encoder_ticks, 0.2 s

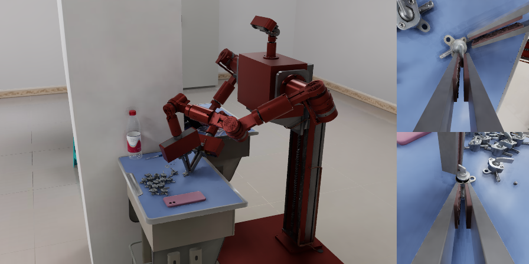R joints 128 -89 0 103 -9 -73 -116, 370 16 18, 65 49 -58, 60 -80 0, 5. L joints -147 -111 148 -47 -56 100 21, 394 51 33, -30 -11 -95, -94 -16 31, 4. Camera 943 1677 830, -32 -88 -34, -94 34 0
3501,1035,2049,3221,1941,1217,732,5,372,781,3730,1513,1410,3184,2284,4

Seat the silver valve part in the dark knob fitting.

3501,1035,2049,3221,1941,1217,732,1,377,786,3733,1500,1411,3185,2274,0
